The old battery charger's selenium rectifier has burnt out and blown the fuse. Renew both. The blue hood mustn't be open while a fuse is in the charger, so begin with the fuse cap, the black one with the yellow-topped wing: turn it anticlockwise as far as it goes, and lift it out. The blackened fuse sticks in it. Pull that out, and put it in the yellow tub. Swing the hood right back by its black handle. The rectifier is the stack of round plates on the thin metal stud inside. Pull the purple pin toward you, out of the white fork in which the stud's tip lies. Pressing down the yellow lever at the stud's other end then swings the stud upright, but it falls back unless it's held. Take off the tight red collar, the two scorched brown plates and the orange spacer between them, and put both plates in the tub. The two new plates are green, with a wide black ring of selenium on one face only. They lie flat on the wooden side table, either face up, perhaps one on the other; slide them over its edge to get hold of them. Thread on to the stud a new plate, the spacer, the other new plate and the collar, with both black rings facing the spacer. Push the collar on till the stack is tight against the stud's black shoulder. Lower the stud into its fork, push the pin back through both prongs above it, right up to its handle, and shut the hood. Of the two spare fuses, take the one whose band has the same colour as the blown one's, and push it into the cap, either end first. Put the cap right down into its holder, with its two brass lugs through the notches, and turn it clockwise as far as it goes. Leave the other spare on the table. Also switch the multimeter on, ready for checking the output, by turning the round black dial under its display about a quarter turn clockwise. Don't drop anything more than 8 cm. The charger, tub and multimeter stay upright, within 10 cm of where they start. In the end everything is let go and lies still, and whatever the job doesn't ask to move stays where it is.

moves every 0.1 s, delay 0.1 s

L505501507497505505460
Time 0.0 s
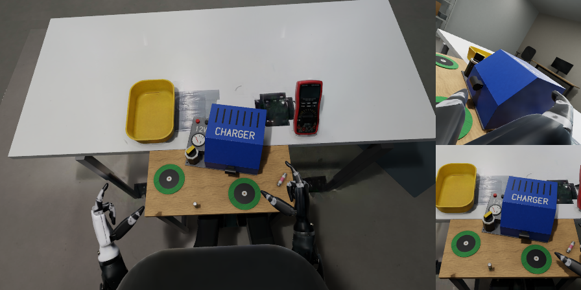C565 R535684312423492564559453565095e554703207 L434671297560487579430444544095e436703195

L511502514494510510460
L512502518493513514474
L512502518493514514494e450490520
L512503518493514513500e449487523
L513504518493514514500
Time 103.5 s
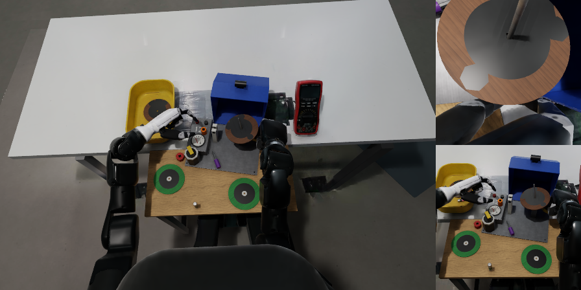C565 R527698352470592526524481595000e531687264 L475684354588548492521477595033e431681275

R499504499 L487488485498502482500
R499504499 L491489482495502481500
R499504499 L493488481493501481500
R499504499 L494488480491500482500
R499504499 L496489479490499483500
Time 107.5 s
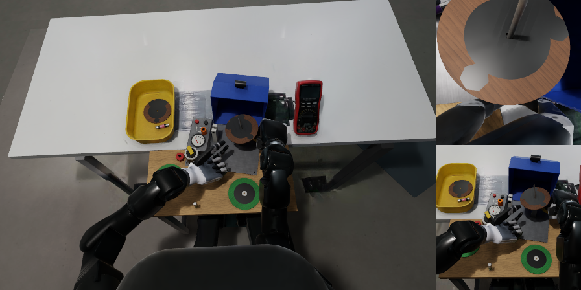C565 R527698352470592526524481595000e531687264 L500685338573479565523597506034e419681270

R499504499 L505502507497500499500e498488511
R499504499 L505500505e496486512
R499504499 L501499504
R499504499 L496499505
R499504499 L497500503
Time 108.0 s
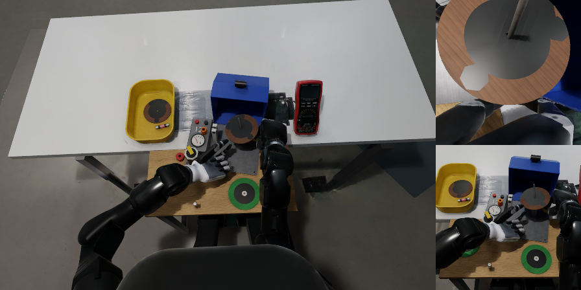C565 R527698352470592526524481595000e531687264 L503686339574480565524597502034e419678273

R499505498 L498499503
R499504499 L498499503
R499504499 L498499502
R499504499
R499504499
R499504499
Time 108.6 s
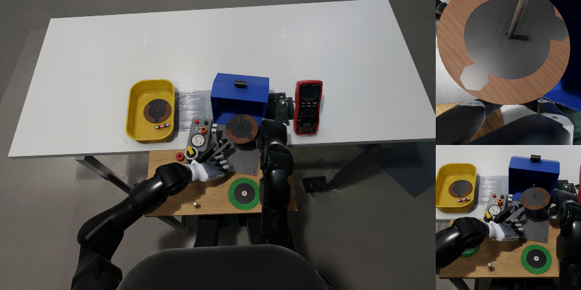C565 R527698352470592526524481595000e531687264 L502686340573480565524597503034e419677273

R499504499
R499504499
R499504499
R499504499
R499504499 L505499504500500500486
R499505498 L509499507499500500486
R499504499 L512498507500500500492
R499504499 L511498503
R499504499 L508499503e502493508
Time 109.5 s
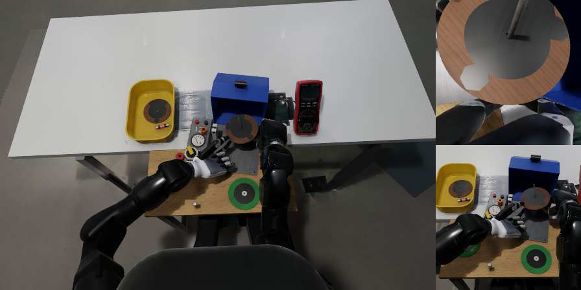C565 R527698352470592526524481595000e531687264 L504685343573481566524597502025e421676275

R499504499 L506499504e501491508
R499504499 L507498505
R499504499 L505499506
R499504499 L506500505
R499504499 L506500502
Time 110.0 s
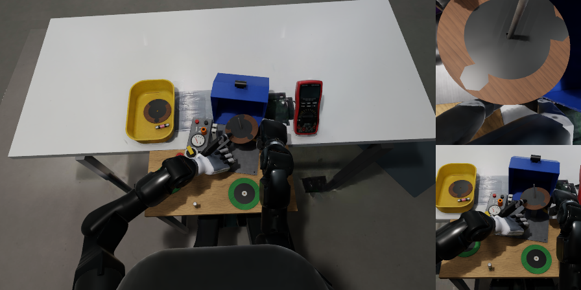C565 R527698352470592526524481595000e531687264 L506685345572481566524597503025e422674278

R499504499 L505499499
R499504499 L504500498
R499504499 L504500498
R499504499 L504500498
R499504499 L503500498
R499504499 L502500499
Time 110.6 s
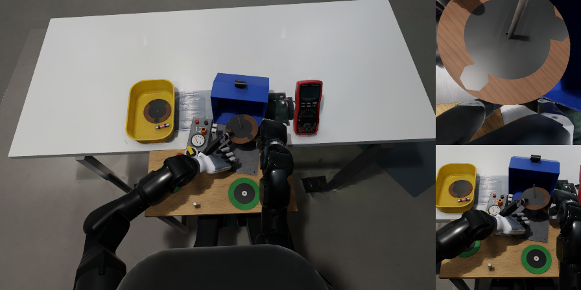C565 R527698352470592526524481595000e531687264 L507685346572480566524597503025e423674279

R499504499
R499504499
R499504499
R499504499
R499504499
R499504499
R499504499
R499504499 L500500500500501500478
R499504499 L500500499500501500478
R499504499
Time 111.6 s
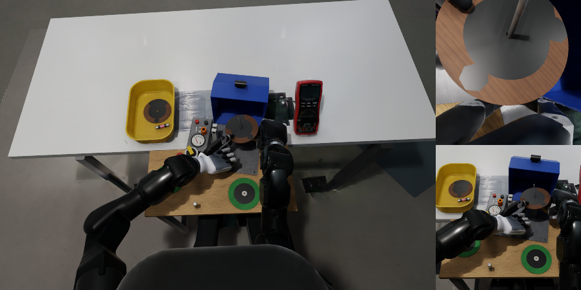C565 R527698352470592526524481595000e531687264 L507685346573480565524597502003e424674279

R499504499
R499504499
R499505498
R499504499
R499504499
R499504499 L497490501
R499504499 L495480502
R499504499 L495472501
R499504499 L494467502
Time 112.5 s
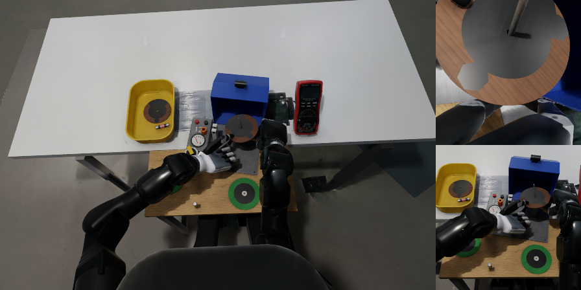C565 R527698352470592526524481595000e531687264 L507683346573482566523597500002e423672280

R499504499 L494465502
R500504499 L495472502e490476511
R499504499 L496473502e489474511
R499504499 L495470503
R500504499 L497481502
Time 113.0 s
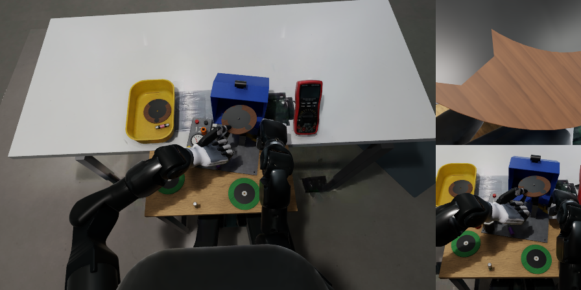C565 R527698352470592526524481595000e531687264 L505669346574480565525597501002e419664284

R500504499 L498493501
R499504499 L498500500
R500504499 L498501500
R499504499
R499504499
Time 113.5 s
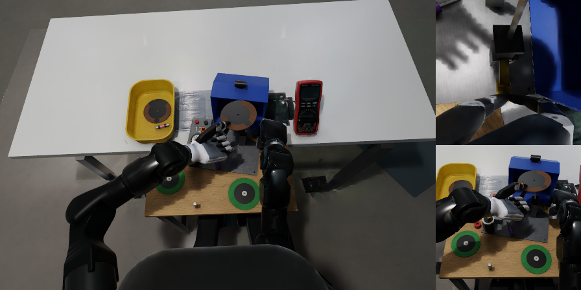C565 R527698352470592526524481595000e531687264 L505665346574480565524597502002e418661285

R499504499
R499504499
R499504499
R499504499
R499504499
R499504499
R500504499
R499504499 L491498497504500501500
R500504499 L484496494507499503500
R500504499 L482496494508499504500
R499504499 L488497495506500502500e484491496
R500504499 L491498498506500502500e487490498
R499504499 L491498500506499503500
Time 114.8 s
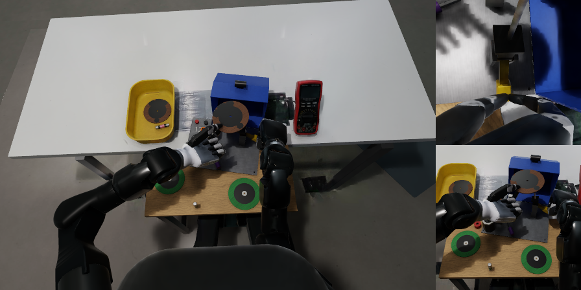C565 R527698352470592526524481595000e531687264 L499664344574477563520597511002e412660283

R499504499 L492495500507499503500
R499504499 L493494500507500502500
R499504499 L493496499506500502500
R499504499 L493497499506500503500
R499504499 L495499499505500502500
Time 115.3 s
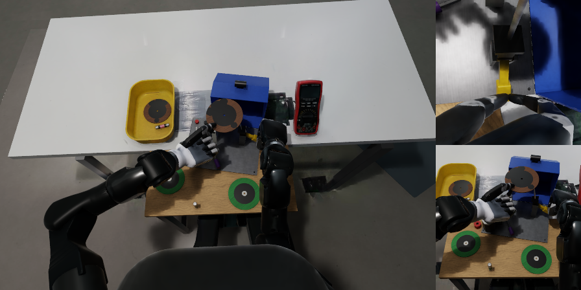C565 R527698352470592526524481595000e531687264 L494662344574475562515597521002e409657281

R499504499 L498499499
R499504499
R499504499
R499504499
R499504499
R500504499
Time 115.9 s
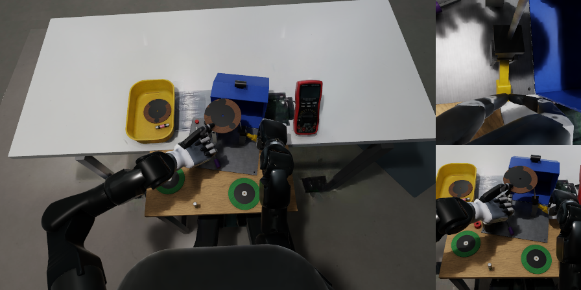C565 R527698352470592526524481595000e531687264 L494662344575474561514596524002e407657281

R499504499
R499504499
R499504499
R500504499
R499504499
R500504499
R499504499
R499504499 L488499503507499504500
R499504499 L477497505514497508500
R499504499 L468499508516496510500
R499504499 L469501509516496511500
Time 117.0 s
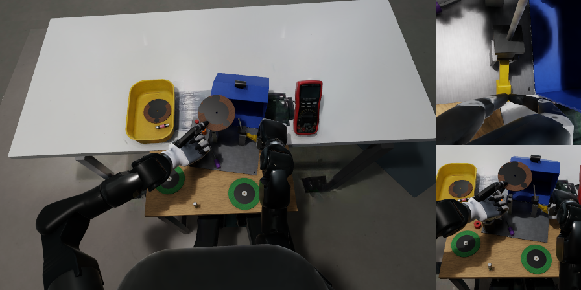C565 R527698352470592526524481595000e531687264 L488661346575470559507592538002e404657279

R499504499 L469503512515496511500
R499504499 L470504514515496511500
R499504499 L470505515515496512500e491504489
R499504499 L471506515515496512500e492505490
R499504499 L473506513514497512500
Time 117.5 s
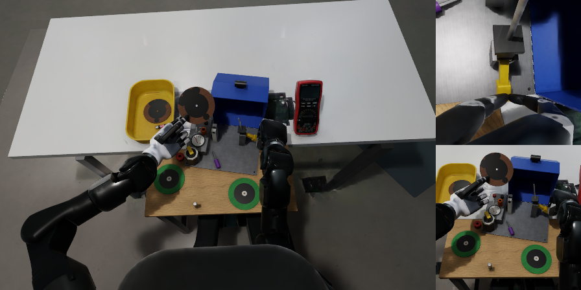C565 R527698352470592526524481595000e531687264 L475661351578468554487576564002e398656274

R499504499 L474505513514498512500
R499504499 L476504511515499512500
R499504499 L477504509515499512500
R499504499 L478504507515499512500
R499504499 L479503507516499512500e498509492
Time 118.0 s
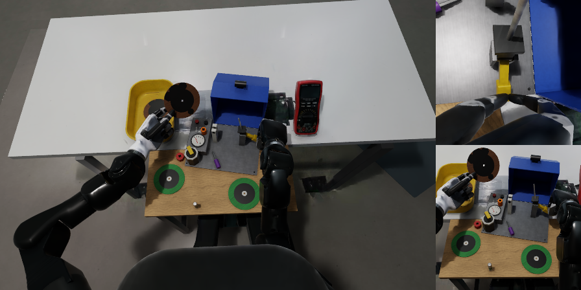C565 R527698352470592526524481595000e531687264 L464662356584470546473550582002e395656271

R499504499 L481504506515499512500e500513492
R499504499 L482505506514498511500
R499505499 L485505504514499511500
R499504499 L485503504515499511500
R499504499 L485505505515498512500e505514495
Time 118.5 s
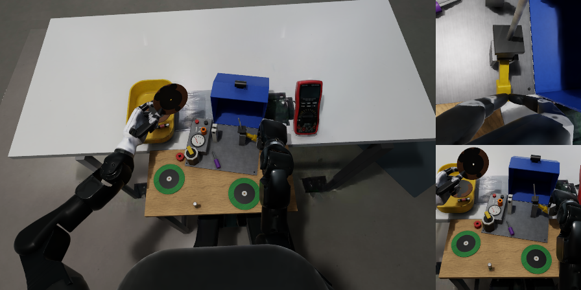C565 R527698352470592526524481595000e531687264 L455662358589477539465518592002e394660268

R499504499 L485506505514497513500e506517494
R500504499 L485506505513497512500
R499504499 L485505506513496512500
R499504499 L485504507513496513500
R500504499 L487504507513496514500e509514499
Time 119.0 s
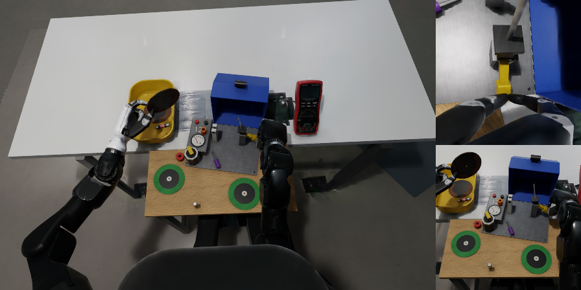C565 R527698352470592526524481595000e531687264 L449665360592490537462484591002e396664266

R499504499 L486504508512495515500e511515498
R500504499 L485504509511493512500
R499504499 L486508509510493513500
R499504499 L488507509511493514500
R500504499 L488506510510492514500
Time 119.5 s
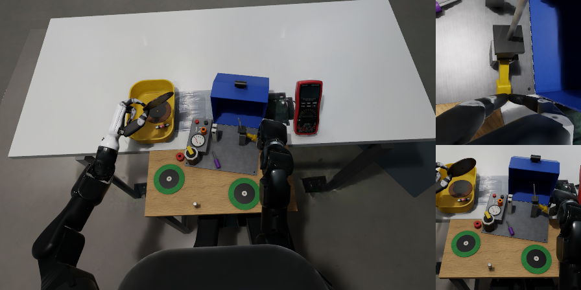C565 R527698352470592526524481595000e531687264 L443667363590508543465454582002e399668266

R500504499 L487508510508491513500e511511500
R499504499 L488509511507491515500
R499504499 L488507512507491515500
R499504499 L490509512506492516500
R499504499 L491508512506492517500
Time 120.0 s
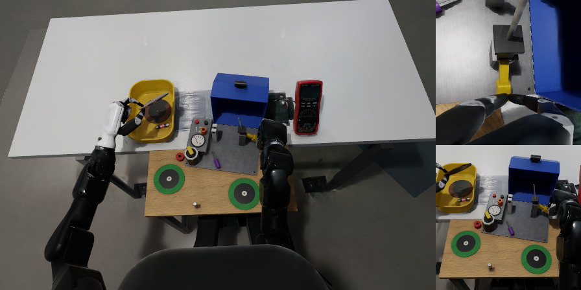C565 R527698352470592526524481595000e531687264 L438673367578526556472434570002e403672267

R499504499 L491509512505491517500
R499504499 L493509511504490517500
R499504499 L496511511503491517500
R500504499 L498511511503492517500
R499504499 L498512512502491517500
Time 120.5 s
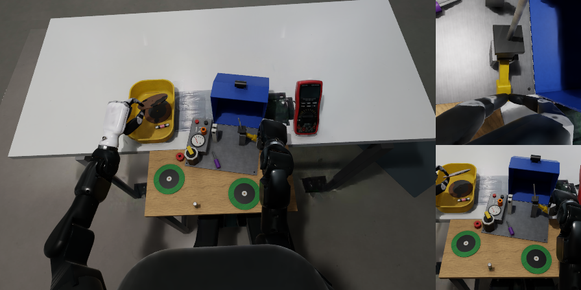C565 R527698352470592526524481595000e531687264 L435680372558545568485424563002e403671268

R500504499 L498513512501491518500
R500504499 L500515511500492518500
R499504499 L501515511500493517500
R500504499 L501508507500496510500
R500504499 L501508507499496509500
